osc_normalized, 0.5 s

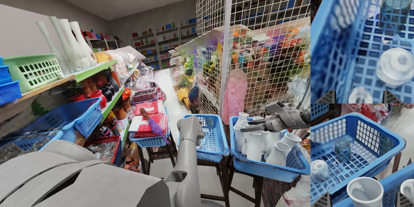R 541 -169 906, 42 64 -64, 82 -58 -4, 84. L 450 160 769, 44 19 -88, 26 -96 -8, 61. Base. Head 25 30. Camera -131 42 1454, 78 42 -46, 37 -91 -21

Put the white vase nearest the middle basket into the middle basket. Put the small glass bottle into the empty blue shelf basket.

[0.042, 0.013, -0.021, -0.007, -0.008, -0.004, -0.42, -0.006, 0.005, -0.077, -0.007, 0.063, 0.007, -0.01, 0.000, 0.000, 0.000, 0.000, 0.000]
